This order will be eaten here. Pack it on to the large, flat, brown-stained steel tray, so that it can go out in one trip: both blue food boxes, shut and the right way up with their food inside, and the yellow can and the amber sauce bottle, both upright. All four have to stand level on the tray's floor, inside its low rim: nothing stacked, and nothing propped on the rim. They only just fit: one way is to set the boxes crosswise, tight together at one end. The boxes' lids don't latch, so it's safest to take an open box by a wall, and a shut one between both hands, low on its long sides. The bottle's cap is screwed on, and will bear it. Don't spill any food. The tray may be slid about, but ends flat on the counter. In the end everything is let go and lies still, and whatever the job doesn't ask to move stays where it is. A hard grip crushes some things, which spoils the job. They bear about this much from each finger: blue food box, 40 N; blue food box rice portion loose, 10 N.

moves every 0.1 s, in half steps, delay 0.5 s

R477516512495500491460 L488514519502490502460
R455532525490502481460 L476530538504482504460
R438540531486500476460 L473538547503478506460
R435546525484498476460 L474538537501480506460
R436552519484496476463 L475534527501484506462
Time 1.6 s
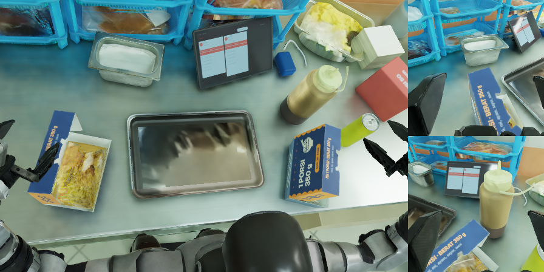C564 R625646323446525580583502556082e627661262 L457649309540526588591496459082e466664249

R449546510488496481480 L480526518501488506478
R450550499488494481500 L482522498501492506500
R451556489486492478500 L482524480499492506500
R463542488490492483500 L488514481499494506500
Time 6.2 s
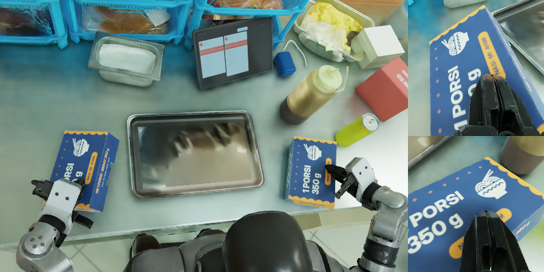C564 R619690314457563565573482566000e624674245 L476688298530550581592507461000e479686227

R500514500 L500522498
R498514500 L498522500
R498514500 L498522500
R498510500 L496518500
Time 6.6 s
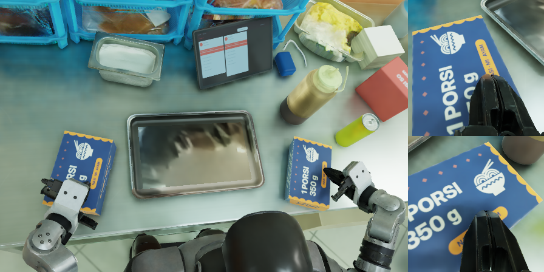C564 R620694314457562565573482566000e623676244 L477693298532554578591507458000e480686227

R498508500 L496512498
R498508498 L496510498
R498508498 L494510497
R498508498 L494510497
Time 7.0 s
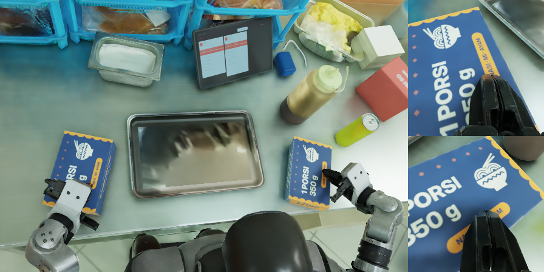C564 R620696314457562565573482566000e622677244 L478696298532555577590506457000e481686226

R498506498 L494510497
R498506498 L496510496
R498506496 L496508496
R498506496 L496508498
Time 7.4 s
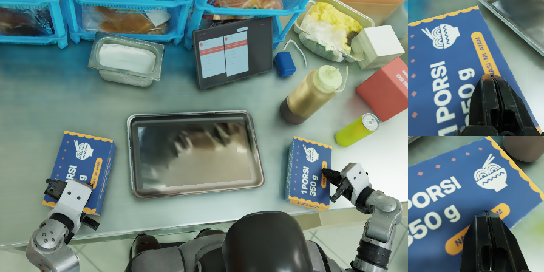C564 R620696314457562566573480566000e622677244 L478696298533555577590507457000e481687226

R472474497498492502540 L492488497494500503500
R446442498498484504540 L486468496491502509500
R424434496499476508540 L482466498489504513500
R418440497503472508540 L486472500493508513500
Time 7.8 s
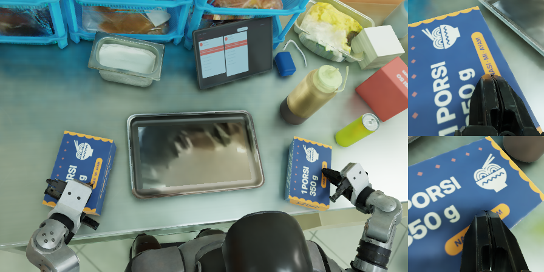C564 R620697315457562566573480566000e622677244 L478696298532554577590508457000e481686226

R416454497501472510538 L484484500493508513500
R440468497501480506523 L488490501497506510500
R438472495499482506508 L486490502497504512500
R432472497499480506500 L484488502494506515500
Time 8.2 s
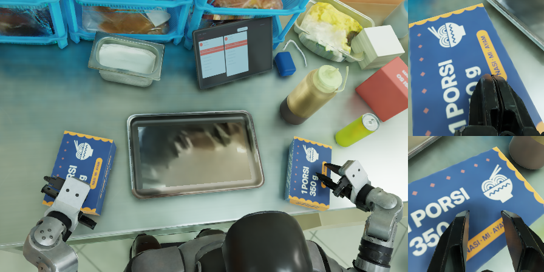C564 R614690314453563562568482571043e624675245 L476693298530560574589510456000e478683227

R416468499501474508500 L480488502492508519500
R440480497499480506500 L484490502496506514500
R438490495497482506500e506486521 L486490502496506514500
R428492496495482506500 L484488502494506515500
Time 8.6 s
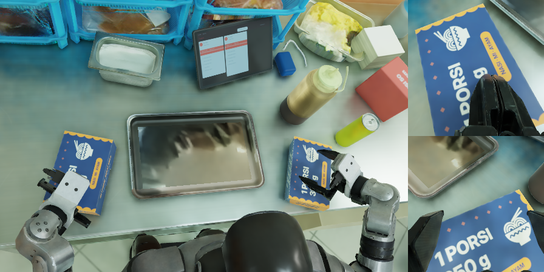C564 R603685314442560555560485579081e625673249 L474692298529565570586513452000e474678229

R410490496495478506500 L480486502492508517500
R436494495495484506500 L484488502497504512500
R438500493494486503500 L483488504496506514500
R430500494494486503500 L481486504496508516500
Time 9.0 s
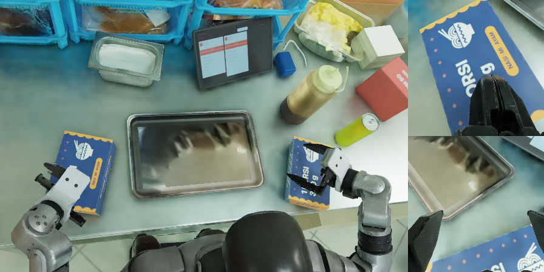C564 R593680314435558549551485585081e626671253 L472691298526571565583518447000e472675230

R414498495494480503500 L477486504494508519500
R437506491492486503500 L484488502496504514500
R439514491490488501500 L481488506498506514500e496472502
R430514492492488501500 L477486508498508516500e496470504
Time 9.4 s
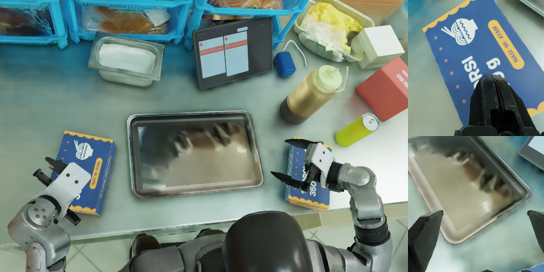C564 R580678315429556542543487589081e626669260 L470690298523577560579522442000e470671231

R416512493492484501500 L475482511500510518500
R441518490490488501500 L483480512505508513500
R441522490488490499500 L477484512503508512500
R434520493492490497500 L470484513502508514500
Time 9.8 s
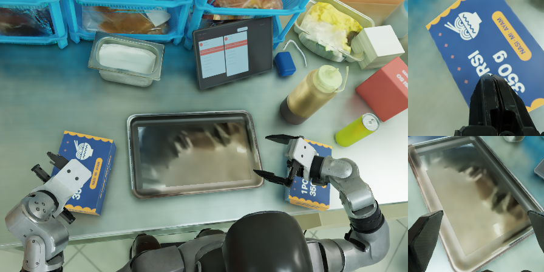C564 R568677315425555535535489593081e625667269 L467689298518582555574526438000e469667232

R418518493492486497500 L464484516502510518500
R444522494490492497500 L475490511502508514500
R447526492490492495500 L472492515505510511500
R438522493492492495500 L470494519507512511500e497484510
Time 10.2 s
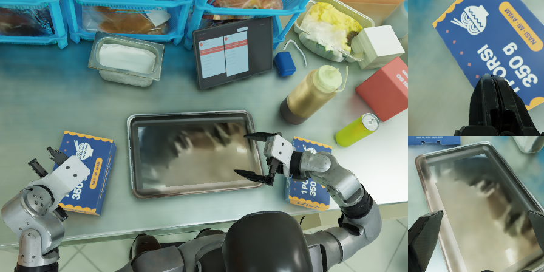C564 R556678315422556529529491595081e621667279 L464688299514584552568530433000e468663234

R421520489494490495500 L463494524509514511500e496480514
R446516494496494496500 L474492519509510507500
R447518490496494496500 L481496522514512502500
R439520491497494494500 L481504522514514498500
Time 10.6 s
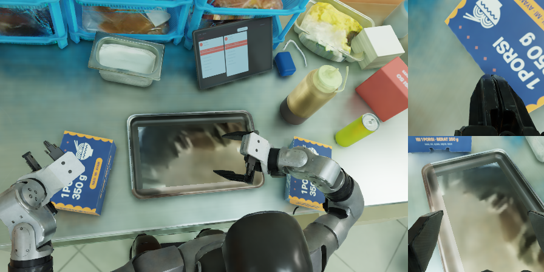C564 R545681314421557523523493597081e614669290 L459687301510585552561536429000e468661236

R419520485497492494500e431494539 L479508526516516498500
R446516494499496494500e457488525 L484504520514512498500
R447520488497496494500 L493508513513512493500
R435520485496494496500 L499512510515512490500
